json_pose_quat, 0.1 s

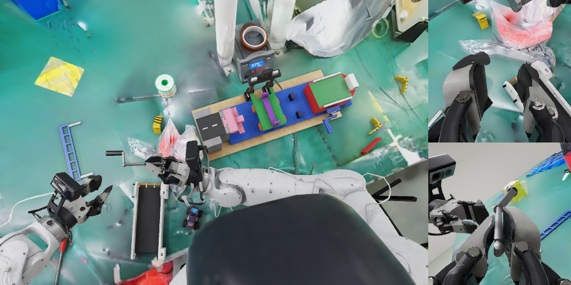R 359 169 234, 46 82 35, 81 -22 -55, 7. L 332 301 220, 54 -69 -48, -76 -64 7, 26. Camera 193 25 1044, 21 -5 -98, -25 -97 0
{"right": {"position": [0.359, 0.169, 0.234], "rotation": [0.614, -0.555, -0.122, -0.547], "gripper": 0.007}, "left": {"position": [0.332, 0.301, 0.220], "rotation": [0.244, 0.786, -0.346, 0.450], "gripper": 0.026}}

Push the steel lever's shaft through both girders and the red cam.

{"right": {"position": [0.360, 0.169, 0.234], "rotation": [0.613, -0.556, -0.120, -0.549], "gripper": 0.000}, "left": {"gripper": 0.027}}
